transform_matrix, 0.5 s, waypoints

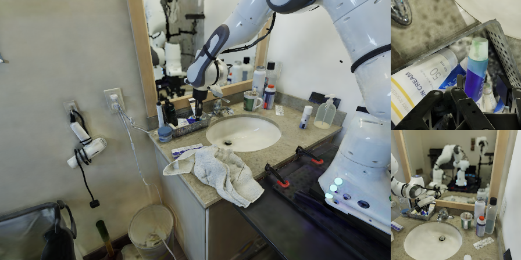R 661 117 53, 12 7 -99, -87 49 -7, 46. Camera -103 602 523, 73 -45 -52, -54 -84 -3
matrix: -0.483 -0.867 0.124 0.661 -0.867 0.493 0.075 0.117 -0.126 -0.071 -0.989 0.053; gripper: 0.046

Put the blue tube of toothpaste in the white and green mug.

matrix: -0.472 -0.873 0.125 0.667 -0.872 0.483 0.079 0.120 -0.130 -0.072 -0.989 0.025
